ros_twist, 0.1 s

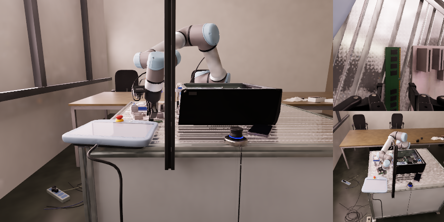R 602 -355 33, -48 -14 -87, -83 -25 50, 42. Camera 1559 -277 255, -98 0 -20, 0 100 0

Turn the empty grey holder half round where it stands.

twist: {linear: {x: -0.025, y: 0.001, z: 0.091}, angular: {x: 0.03, y: -0.15, z: 0.03}}
gripper: {position: 0.047}
